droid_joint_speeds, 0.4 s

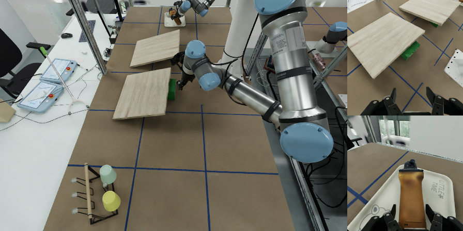R joints 44 -108 93 -60 76 115, 421 -841 34, 34 -63 -70, -89 -46 -1, 75. L joints -56 -75 -135 -114 -133 -14, 334 416 292, 7 -32 -95, -73 -66 16, 74. Camera 374 1121 1000, 3 -57 -82, -100 -3 -1

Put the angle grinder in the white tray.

[0.08, -0.20, 0.51, -0.29, 0.02, -0.08, 0.15, 0.00, 0.00, 0.00, 0.00, 0.00, 0.00, 0.15]
